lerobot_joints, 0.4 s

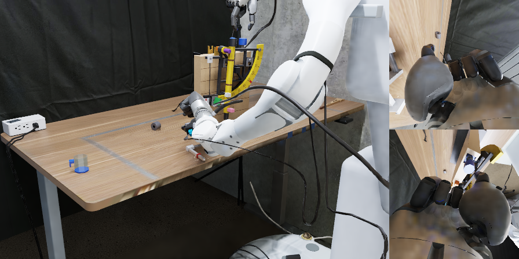R joints 29 -48 -75 -75 17 59 61, 507 -72 380, 1 1 -100, -43 -90 -1, 42, tips -85 -137 224, -81 -188 225, -38 -138 130, -17 -140 127, 0 -149 119. L joints 88 50 8 -100 97 19 48, 447 286 95, 88 15 -44, 45 -55 71, 39, tips -58 146 220, -58 195 221, -22 149 125, -2 151 121, 15 158 110. Camera -520 1135 496, 69 -64 -32, -68 -73 0
{"right_j1.pos": 28.8, "right_j2.pos": -48.4, "right_j3.pos": -74.5, "right_j4.pos": -74.7, "right_j5.pos": 17.2, "right_j6.pos": 59.3, "right_j7.pos": 60.6, "right_grip.pos": 45, "right_thumb_x.pos": -84.8, "right_thumb_y.pos": -137.1, "right_thumb_z.pos": 224.2, "right_index_x.pos": -80.6, "right_index_y.pos": -188.4, "right_index_z.pos": 225.3, "right_middle_x.pos": -38.4, "right_middle_y.pos": -137.5, "right_middle_z.pos": 129.8, "right_ring_x.pos": -16.9, "right_ring_y.pos": -139.7, "right_ring_z.pos": 127.3, "right_little_x.pos": 0.0, "right_little_y.pos": -149.0, "right_little_z.pos": 118.5, "left_j1.pos": 88.2, "left_j2.pos": 49.7, "left_j3.pos": 7.9, "left_j4.pos": -99.6, "left_j5.pos": 96.8, "left_j6.pos": 19.0, "left_j7.pos": 48.1, "left_grip.pos": 41, "left_thumb_x.pos": -58.3, "left_thumb_y.pos": 146.1, "left_thumb_z.pos": 219.7, "left_index_x.pos": -58.0, "left_index_y.pos": 195.0, "left_index_z.pos": 220.7, "left_middle_x.pos": -22.2, "left_middle_y.pos": 148.7, "left_middle_z.pos": 125.2, "left_ring_x.pos": -1.8, "left_ring_y.pos": 150.8, "left_ring_z.pos": 121.5, "left_little_x.pos": 14.9, "left_little_y.pos": 158.3, "left_little_z.pos": 110.5}

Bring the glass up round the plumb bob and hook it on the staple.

{"right_j1.pos": 29.5, "right_j2.pos": -47.3, "right_j3.pos": -75.5, "right_j4.pos": -72.4, "right_j5.pos": 18.3, "right_j6.pos": 59.8, "right_j7.pos": 62.0, "right_grip.pos": 47, "right_thumb_x.pos": -84.7, "right_thumb_y.pos": -137.2, "right_thumb_z.pos": 224.2, "right_index_x.pos": -80.6, "right_index_y.pos": -188.3, "right_index_z.pos": 225.3, "right_middle_x.pos": -38.4, "right_middle_y.pos": -137.5, "right_middle_z.pos": 129.8, "right_ring_x.pos": -16.9, "right_ring_y.pos": -139.7, "right_ring_z.pos": 127.3, "right_little_x.pos": 0.0, "right_little_y.pos": -149.0, "right_little_z.pos": 118.5, "left_j1.pos": 88.3, "left_j2.pos": 41.4, "left_j3.pos": 6.7, "left_j4.pos": -97.5, "left_j5.pos": 87.4, "left_j6.pos": 20.7, "left_j7.pos": 50.3, "left_grip.pos": 44, "left_thumb_x.pos": -57.9, "left_thumb_y.pos": 146.9, "left_thumb_z.pos": 219.6, "left_index_x.pos": -58.0, "left_index_y.pos": 194.9, "left_index_z.pos": 220.7, "left_middle_x.pos": -22.2, "left_middle_y.pos": 148.7, "left_middle_z.pos": 125.1, "left_ring_x.pos": -1.8, "left_ring_y.pos": 150.9, "left_ring_z.pos": 121.5, "left_little_x.pos": 14.9, "left_little_y.pos": 158.4, "left_little_z.pos": 110.4}
